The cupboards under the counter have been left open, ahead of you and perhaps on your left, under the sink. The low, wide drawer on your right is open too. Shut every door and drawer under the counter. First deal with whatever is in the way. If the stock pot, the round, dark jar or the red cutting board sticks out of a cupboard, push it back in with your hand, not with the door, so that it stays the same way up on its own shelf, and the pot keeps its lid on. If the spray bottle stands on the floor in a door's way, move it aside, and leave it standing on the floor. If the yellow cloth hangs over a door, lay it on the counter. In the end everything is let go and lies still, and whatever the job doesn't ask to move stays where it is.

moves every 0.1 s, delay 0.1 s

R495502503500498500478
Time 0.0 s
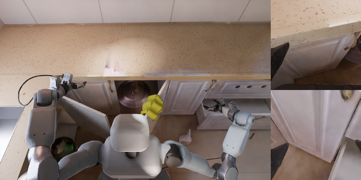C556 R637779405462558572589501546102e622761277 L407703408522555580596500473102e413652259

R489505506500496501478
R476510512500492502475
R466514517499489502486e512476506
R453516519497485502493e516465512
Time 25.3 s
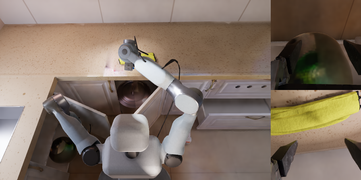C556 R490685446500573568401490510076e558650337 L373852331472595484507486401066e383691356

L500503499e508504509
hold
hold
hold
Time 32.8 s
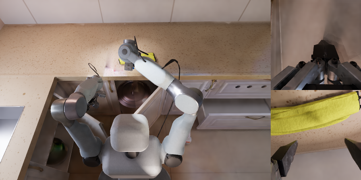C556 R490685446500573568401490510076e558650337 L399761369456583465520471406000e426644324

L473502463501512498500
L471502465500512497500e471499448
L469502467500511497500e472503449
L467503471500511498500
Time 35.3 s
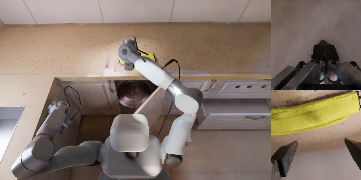C556 R490685446500573568401490510076e558650337 L351763340449585487465465413002e405649275

L540521511498512495540
L542530521499512494527
L544537525498513493538
L544539527498513494526
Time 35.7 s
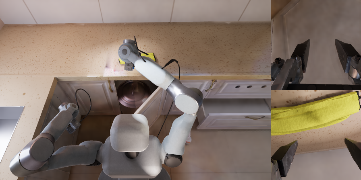C556 R490685446500573568401490510076e558650337 L366772347453588494448468421045e401650279

L544540527499512494538
L544539526500512493526
L545539525500513493529
L546539524500513493517e489511555
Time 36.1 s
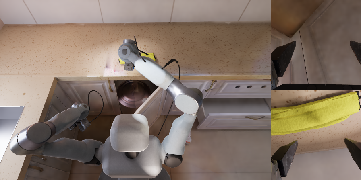C556 R490685446500573568401490510076e558650337 L384787360462592503433474431087e391653297

L547539523501512493510e494513556
L546538522501512493500
L548537520501512493500
L549536520502512493500
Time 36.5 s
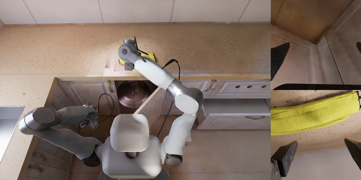C556 R490685446500573568401490510076e558650337 L402803371472595512419484443100e387659319

L550537519502512492500
L550537518502512492500
L550535518502511493500e521523554
L551534518502511494500e527523553
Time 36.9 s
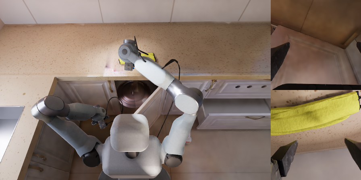C556 R490685446500573568401490510076e558650337 L423817382486597521410496458100e389669340

L551534517502511494500
L552534517503510493500
L553534517503510493500
L553534516503509494500e534532540
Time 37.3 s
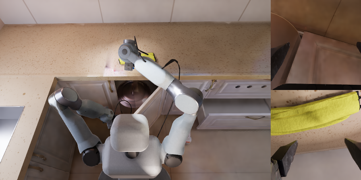C556 R490685446500573568401490510076e558650337 L444830391499596527404507472100e398680360

L553533516504509494500e538532536
L553532515504509494500
L553532514504508494500
L555532515505507493500
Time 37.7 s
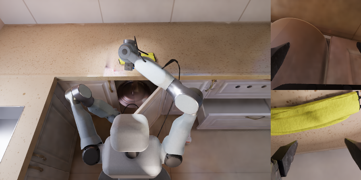C556 R490685446500573568401490510076e558650337 L466843399511594533402517486100e411693374

L551530512505506494500
L545528510504505495500
L532519507503504497500
L520512505502502498500e499526505
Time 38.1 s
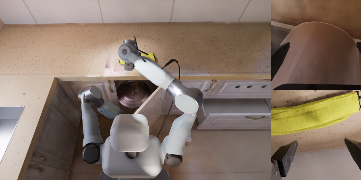C556 R490685446500573568401490510076e558650337 L485853405521590538403525496100e421707381

L510506502e492517502
L502504499
hold
hold
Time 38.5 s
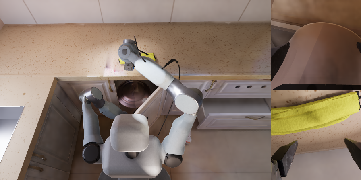C556 R490685446500573568401490510076e558650337 L489856406523589539404526497100e421713382

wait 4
L500500505502500500500
L500499511504501499500
L501500517506501499500e491510500
L499501521507501499500e489515500
L500501522507501498500
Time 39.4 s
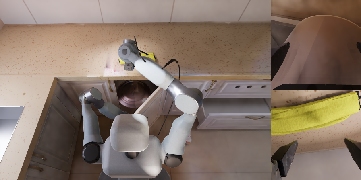C556 R490685446500573568401490510076e558650337 L489855410524587544404527500100e420714383

L501500523506501499500
L500501523504501500500
L501500523503501500500e491510499
L501499526e488511498
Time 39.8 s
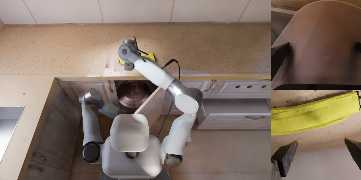C556 R490685446500573568401490510076e558650337 L489856419526583549404528504101e419718383

L502496532503499499500
L501495534504500499500
L500496533503500499500
L501496532
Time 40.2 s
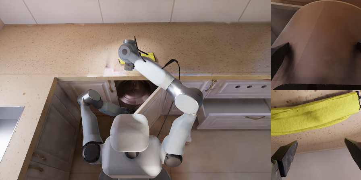C556 R490685446500573568401490510076e558650337 L489857428526582550404528505101e416721382

L501495532503500500500
L500495532503500500500e497506500
L501496531e496507500
L501495528
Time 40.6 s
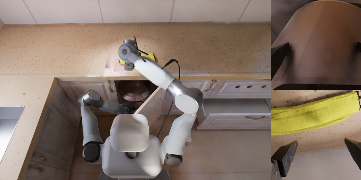C556 R490685446500573568401490510076e558650337 L489857436527582551404527506102e416722382

L500495526
L500496518
L500496511
L500496506
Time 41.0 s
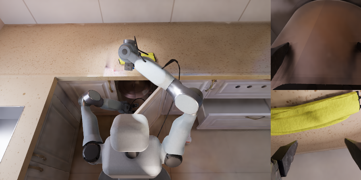C556 R490685446500573568401490510076e558650337 L489856443527582551404528506102e416723382

L500497505
L500497505
L500497505
L500497504
L500498503
L500498502
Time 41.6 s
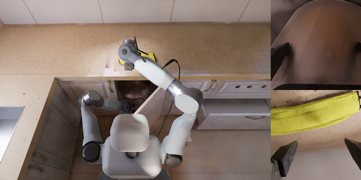C556 R490685446500573568401490510076e558650337 L489856444527581552404528506102e416723382

L500498502
hold
hold
hold
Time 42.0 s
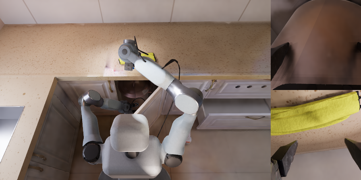C556 R490685446500573568401490510076e559650337 L489856444527581552404528506102e416723382

hold
R504501494500500500478 L500500493500500501500
R508503487500499500478 L499500486499501502500
R516507470500498501463 L498502472497502503500
R521511457500497501474 L497506458495503504500
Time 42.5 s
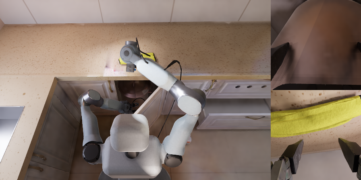C556 R493686442500573568401490510053e563650334 L489854443525581553404526506102e416721382

R525516448500497500462 L481507456494502505500
R526520445499496499474e542503455 L466506461495502506500
R528524445499496499474e542507453 L451506463496501507500
R532525447499497499486 L446506460495501507500
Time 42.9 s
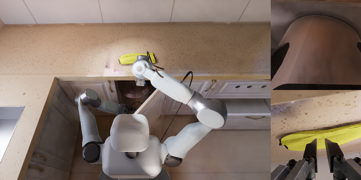C556 R504692422496574568401489506010e582651320 L480854431521584549402520507102e412716380

R531530447498497500495 L442506461495500507500
R530531449499497500500 L442504463495500507500
R529533450499497499500e539528460 L442504463495500507500e485478489
R528535450498497499500e536531460 L441504464496500507500e489478490
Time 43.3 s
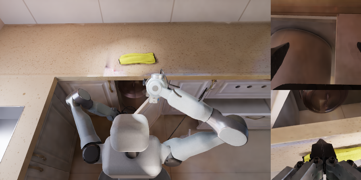C556 R518704402493575566401488502000e600660306 L457854419513588546401512506102e402709375

R525540454498497500500 L441504465496500507500
R522545457498497500500 L440504464495499507500
R516550463497497499500 L446502467495499506500
R512552470497497499500e521534484 L450502469496499505500
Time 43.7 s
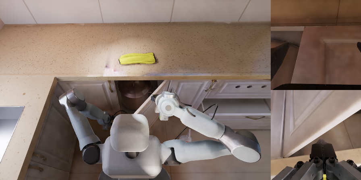C556 R528720384490577563401488499000e615675295 L434854408504590543400502505102e397702371

R503542484498497500500e511519490 L465503475497500504500e495491494
R494531496499497501500 L478504479497500503500e500494498
R487518508500497502500 L491503486
R482511514500497503500 L497503489
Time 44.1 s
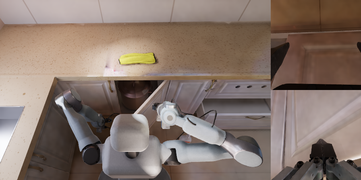C556 R528735380486577562401487494000e620682293 L421854402500591542400498504102e394698368

R480505518500498502500 L500503491
R478502521500498502500 L500503490
R475501527 L500503490
R500500500500500500500 L500500500500500500500
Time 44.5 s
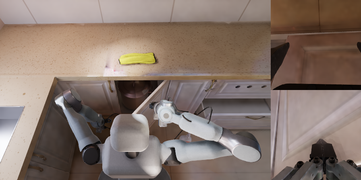C556 R522737385483577561401485492000e617678296 L421854401500591541400498504102e394698367

R500500500500500500500 L500500500
R493500505
R495501505 L500501497
L499501497
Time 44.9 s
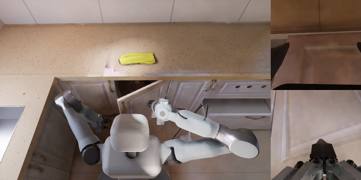C556 R520737386483577562401485492000e614673298 L421854401500591542400498504102e394698367

L499501498
hold
hold
hold
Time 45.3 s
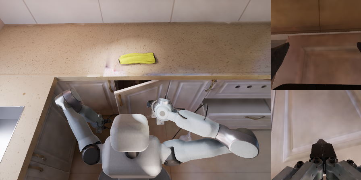C556 R520737387483577562401485492000e613673298 L421854401500591542400498504102e394698367

hold
hold
hold
R494503504499500501500
R488506507498499502500
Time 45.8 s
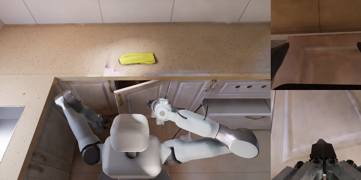C556 R520737387483577562401485492000e613673298 L421854401500591542400498504102e394698367

R474514514497499502500
R461521519496499503500
R457524521496498502500
R459522521497499502500
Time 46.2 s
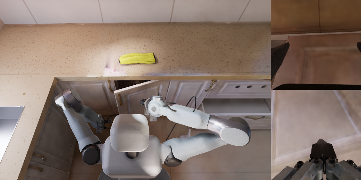C556 R507743393479579558402480491000e602662309 L421854401500591542400498504102e394698367

R472515522
R484509523500501500500
R492503520
R496502515501501500500e493501514
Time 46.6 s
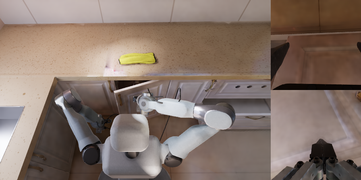C556 R496748400478579557403479491000e590656322 L421854401500591542400498504102e394698367

R497500514
R496500514500502500500
R496499516
R495500518502501500500
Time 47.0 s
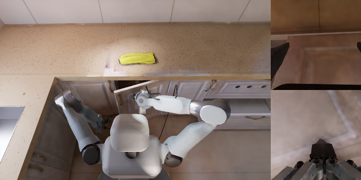C556 R494749407479579558403479493000e586656327 L421854401500591542400498504102e394698367

R495499523502501501500
R496500524502502500500
R497500527502502500500
R497500527502502500500
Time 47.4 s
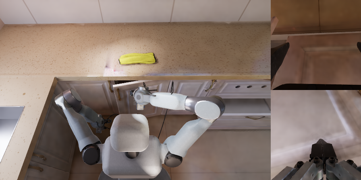C556 R492748414479577560403479494000e582655331 L421854401500591542400498504102e394698367

R499500526
R500500523501502500500
R501500519
R501500516501501500500
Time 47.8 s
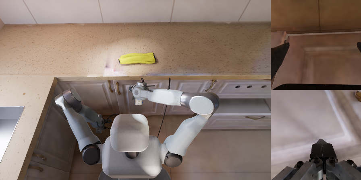C556 R490748424481576562402478496000e578656337 L421854401500591542400498504102e394698367

R502500509
R502501503
hold
hold
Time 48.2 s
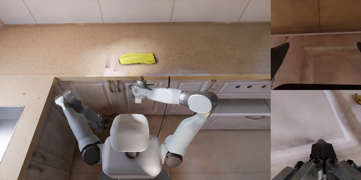C556 R490748428481575563402478496000e577656338 L421854401500591542400498504102e394698367

hold
R500501493
R499502485500501499500
R503505474500501497500
R506507468500501496500
R524516473500502496500
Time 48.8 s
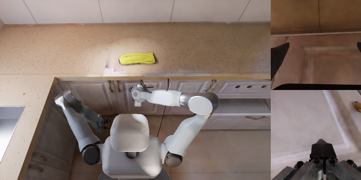C556 R491750421484576563402480498000e577655336 L421854401500591542400498504102e394698367

R540522482500503496500
R554529486498505495500
R559530486498505495500
R562529487498505495500e534516486
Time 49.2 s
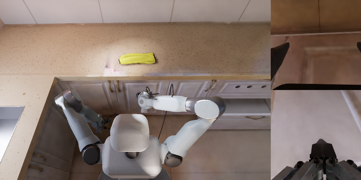C556 R508759415491577564401486503000e585656331 L421854401500591542400498504102e394698367

R561530487497505495500e535519486
R560530488497505496500
R561529487497505496500
R562527486497506497500
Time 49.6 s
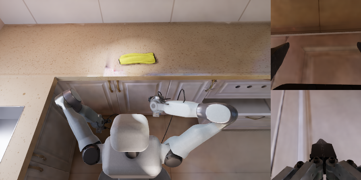C556 R530769412500578563401492509000e597663326 L421854401500591542400498504102e394698367

R562526486497506497500
R561526485496506497500
R561525484496506497500
R561524484497506497500e529530464
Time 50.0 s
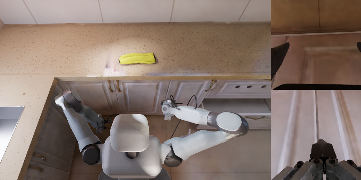C556 R559781408510580559401499517000e610672314 L421854401500591542400498504102e394698367

R561524482497506497500e526530462
R561523480497506498500
R561520480498506498500
R562519479498506497500
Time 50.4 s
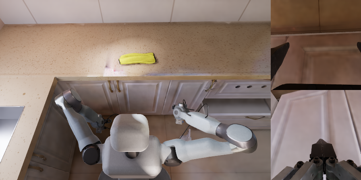C556 R583790402517582555403504523000e618680300 L421854401500591542400498504102e394698367

R563519477498506497500
R564518475498505498500
R564518474499505498500
R565517472499506497500
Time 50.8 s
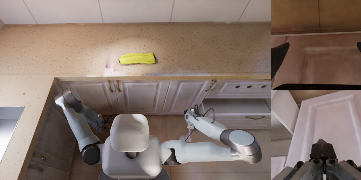C556 R608798394522582553404508529000e615676291 L421854401500591542400498504102e394698367

R563517471499505498500
R563516472500504498500
R565515471500505498500
R562515473501504498500
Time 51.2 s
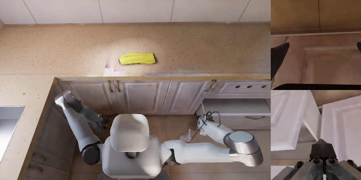C556 R629804386526582552406510533000e613673289 L421854401500591542400498504102e394698367

R560514476502503497500
R545512487502503498500
R532508498502502499500
R516503512503500500500
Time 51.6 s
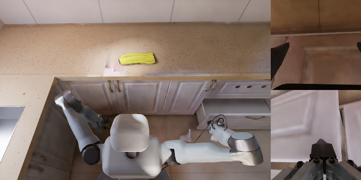C556 R653810378531579553408511537000e615675289 L421854401500591542400498504102e394698367

R509501518504499500500
R502499521504499501500
R502499518503499501500e505507506
R501499521504499500500e506508507
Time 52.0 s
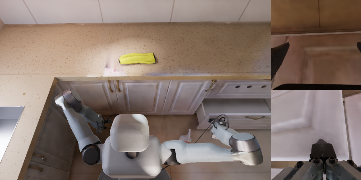C556 R655810385529577557407508536000e618680290 L421854401500591542400498504102e394698367

R502500523504499500500
R500499529504499501500
R500494536506498500500
R500494542507498500500
